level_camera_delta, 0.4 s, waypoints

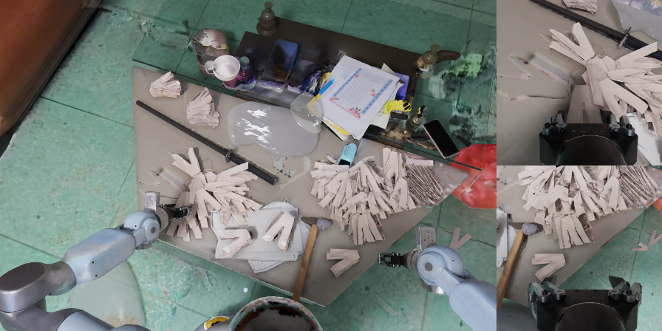R 439 1210 251, 0 97 25, 100 0 -3, 92. L -226 1367 468, 25 83 50, 97 -20 -16, 60. Camera 1409, 0 91 42, 100 0 0

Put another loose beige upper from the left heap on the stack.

R500500500500500500501 L481469489499500500482
